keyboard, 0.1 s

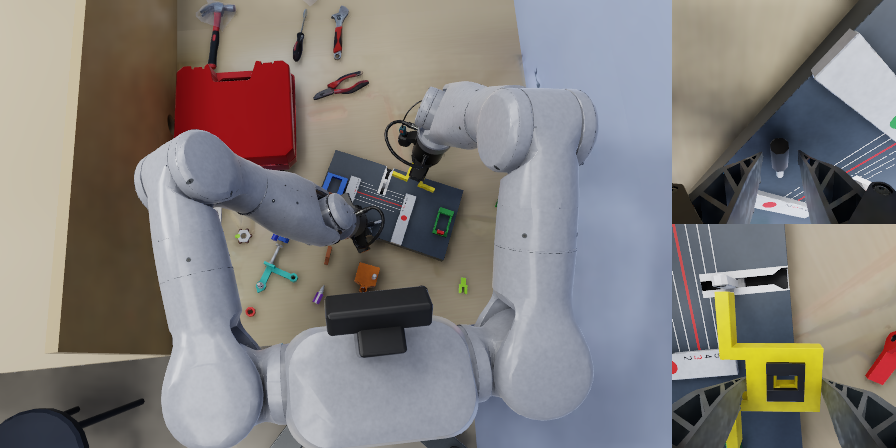R 210 973 446, 1 100 1, 42 -2 91, 48. L 84 1017 319, 42 88 22, -34 -7 94, 25. Camera 1057, 0 95 30, 100 0 0

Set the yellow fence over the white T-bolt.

R> a13 r1 s3 q1 x43 L> a1 l2 z2
